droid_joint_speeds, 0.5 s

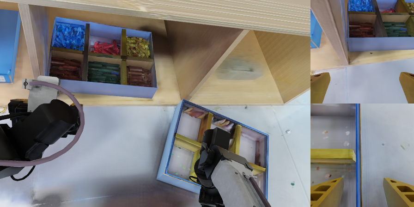R joints -7 79 37 -47 38 87, 182 -354 38, -6 -61 -79, -100 7 2, 51. L joints -39 57 28 -18 -36 -39, 266 139 109, 81 10 -58, 20 -98 10, 93. Camera 2 1 691, 52 -16 -84, 18 -94 29

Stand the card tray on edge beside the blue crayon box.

[-0.01, 0.00, 0.00, 0.02, 0.00, -0.01, 1.00, 0.00, 0.00, 0.00, 0.00, 0.00, 0.00, 0.00]
